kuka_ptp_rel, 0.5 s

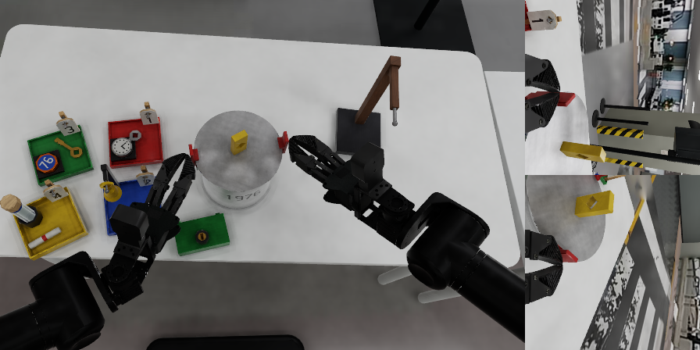R joints -26 -59 58 -105 -54 5 -2, 542 -123 174, 73 59 -36, 63 -78 1, 0. L joints -21 51 -73 -106 46 -18 38, 500 101 172, 93 -33 -15, -34 -94 0, 0. Camera 168 21 962, 36 -9 -93, -2 -100 8

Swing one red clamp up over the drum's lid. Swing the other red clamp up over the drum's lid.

R: PTP_REL {A1 2.68, A2 -7.16, A3 -0.82, A4 -3.72, A5 -2.11, A6 -3.63, A7 1.17}
L: PTP_REL {A1 3.20, A2 6.17, A3 -0.66, A4 -4.77, A5 -1.44, A6 -3.34, A7 0.97}
